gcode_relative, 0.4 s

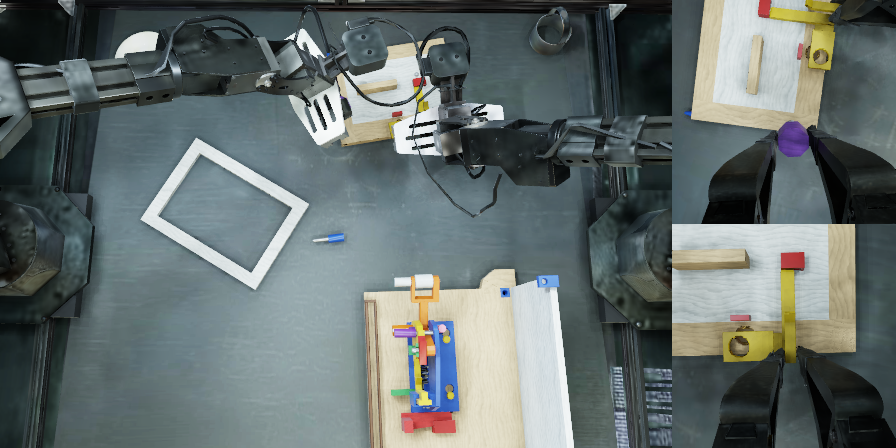R 203 -137 38, 48 10 -87, 18 -98 -2, 8. L 211 0 90, 17 -44 -88, -93 -36 0, 22. Camera -122 3 857, 20 0 -98, 1 -100 0

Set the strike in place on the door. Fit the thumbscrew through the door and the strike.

T1 G91 G1 X0.0 Y0.0 Z0.0 A0.0 B0.0 C0.0 S1.5
T2 G91 G1 X0.0 Y0.0 Z0.0 A0.0 B0.0 C0.0 S16.0
